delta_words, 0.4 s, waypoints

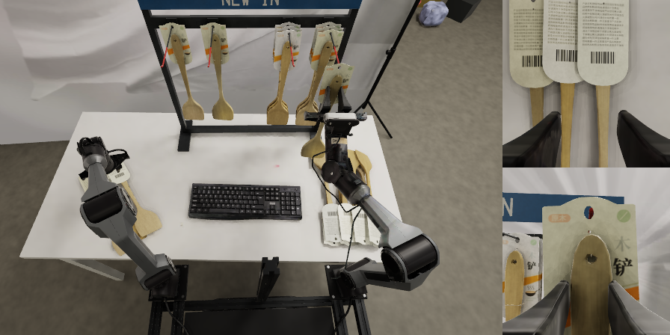R 231 539 564, 2 -38 92, 100 -1 -3, 27. L -517 873 498, -23 96 17, 79 9 60, 44. Camera 1016, 0 86 51, 100 0 0

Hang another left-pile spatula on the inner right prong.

R right 1 down 1 away 5 tipaway 0 close 27 L right 17 down 55 near 4 tipnear 2 tipleft 2 close 1
